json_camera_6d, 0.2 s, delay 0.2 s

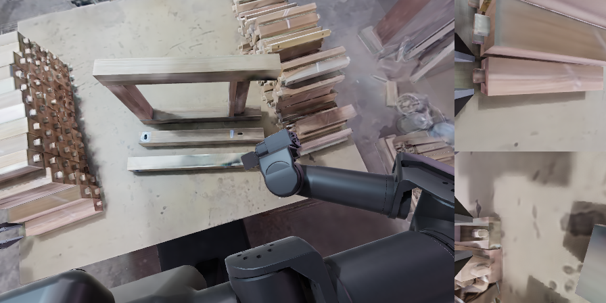R 227 -10 680, 51 2 86, -33 -92 22, 31. L -675 260 631, 53 1 85, 35 91 -23, 31. Camera 725, 1 -25 -97
{"right": {"position": [0.227, -0.010, 0.680], "rotation": [-0.796, 0.392, 0.461, -0.326, -0.920, 0.219], "gripper": 0.031}, "left": {"position": [-0.675, 0.260, 0.631], "rotation": [0.775, -0.419, -0.474, 0.352, 0.908, -0.227], "gripper": 0.031}}

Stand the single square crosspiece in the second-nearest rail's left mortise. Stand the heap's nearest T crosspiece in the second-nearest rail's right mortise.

{"right": {"position": [0.245, -0.009, 0.698], "rotation": [-0.791, 0.397, 0.466, -0.327, -0.917, 0.228], "gripper": 0.030}, "left": {"position": [-0.666, 0.261, 0.647], "rotation": [0.772, -0.426, -0.471, 0.358, 0.904, -0.231], "gripper": 0.000}}
